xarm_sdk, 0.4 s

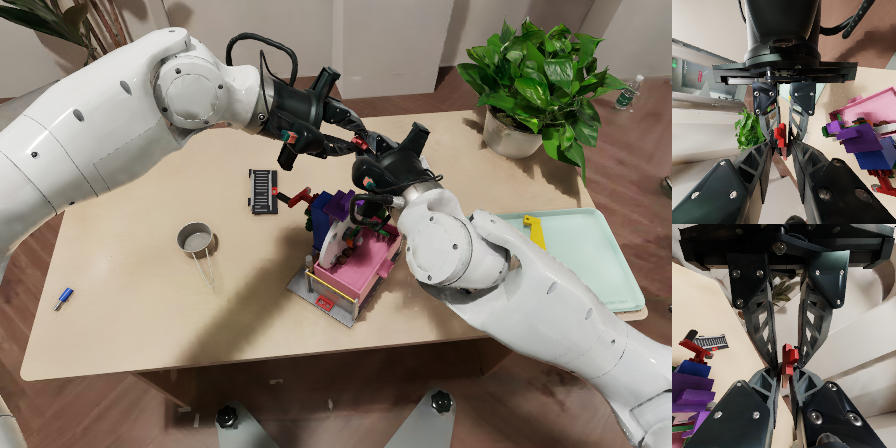R 535 -52 328, 91 34 -25, 40 -50 76, 5. L 529 -34 345, 15 -79 -59, -39 50 -77, 19. Camera 83 16 816, 53 -2 -85, -5 -100 0
right.set_servo_cartesian([535.1, -52.1, 327.5, 108.1, -36.5, 99.8])
right.set_gripper_position(50)
left.set_servo_cartesian([528.9, -34.4, 344.7, -127.4, -13.7, -159.1])
left.set_gripper_position(193)

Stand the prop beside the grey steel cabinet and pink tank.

right.set_servo_cartesian([535.4, -52.7, 327.8, 108.1, -36.4, 99.7])
right.set_gripper_position(0)
left.set_servo_cartesian([529.3, -35.0, 342.7, -127.9, -13.8, -158.7])
left.set_gripper_position(0)
